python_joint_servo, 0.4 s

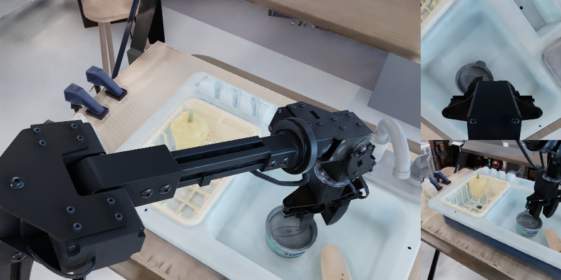R joints -27 19 -1 1 70 -78, 334 -165 82, 1 0 -100, 77 -63 1, 25. Camera 35 -209 575, 52 35 -78, 56 -83 0
arm.servo_j([-0.467, 0.325, -0.024, 0.025, 1.226, -1.362])
arm.gripper.move(0.025)

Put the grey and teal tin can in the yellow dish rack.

arm.servo_j([-0.471, 0.351, 0.018, 0.038, 1.161, -1.357])
arm.gripper.move(0.021)
